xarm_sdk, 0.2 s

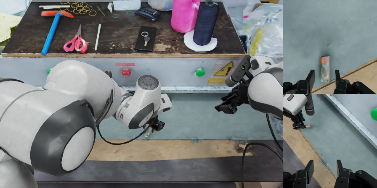R 429 -276 293, 28 35 -89, 79 -62 0, 44. L 460 -26 52, 6 -4 -100, -46 -89 1, 40. Camera -2 7 933, 59 0 -80, 0 -100 0
right.set_servo_cartesian([428.8, -276.2, 293.4, -180.0, -26.6, 51.9])
right.set_gripper_position(427)
left.set_servo_cartesian([460.4, -25.5, 51.8, 179.6, -4.1, -27.5])
left.set_gripper_position(382)

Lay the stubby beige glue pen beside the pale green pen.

right.set_servo_cartesian([429.0, -276.0, 293.5, -179.9, -26.7, 51.9])
right.set_gripper_position(421)
left.set_servo_cartesian([459.2, -25.0, 48.4, 179.6, -4.0, -27.6])
left.set_gripper_position(378)
